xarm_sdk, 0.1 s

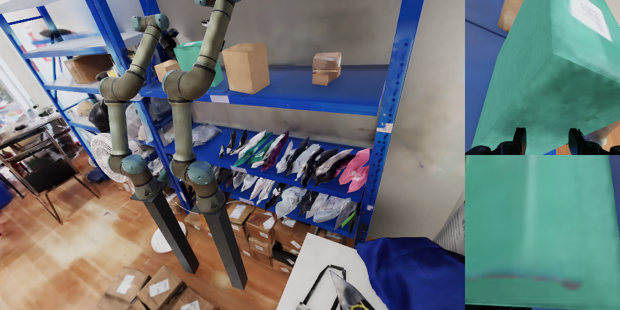R 469 -154 152, -14 39 -91, 97 -10 -20, 44. L 492 60 146, -39 -66 -64, -89 10 44, 44. Camera -687 -790 470, 70 40 -59, 36 -91 -19
right.set_servo_cartesian([469.5, -154.3, 152.1, -167.8, -21.3, 79.4])
right.set_gripper_position(422)
left.set_servo_cartesian([491.6, 59.9, 145.7, 145.3, -38.9, -72.9])
left.set_gripper_position(425)

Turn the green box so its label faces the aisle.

right.set_gripper_position(420)
left.set_servo_cartesian([490.7, 59.4, 148.3, 145.9, -39.2, -73.2])
left.set_gripper_position(423)
